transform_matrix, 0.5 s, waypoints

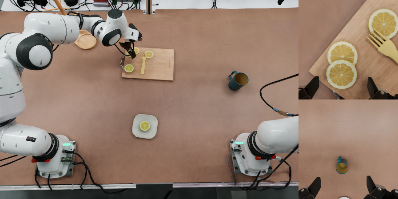R 520 -567 476, -6 2 -100, 2 -100 -2, 88. L 600 141 33, 6 -10 -99, -83 -56 1, 89. Camera -108 18 1029, 36 0 -93, -1 -100 0
right matrix: 0.998 0.019 -0.061 0.520 0.020 -1.000 0.016 -0.567 -0.060 -0.017 -0.998 0.476; gripper: 0.088
left matrix: 0.554 -0.831 0.056 0.600 -0.825 -0.556 -0.103 0.141 0.117 0.011 -0.993 0.033; gripper: 0.089

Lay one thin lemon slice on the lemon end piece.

left matrix: 0.534 -0.843 0.064 0.607 -0.835 -0.538 -0.112 0.137 0.129 0.007 -0.992 0.025
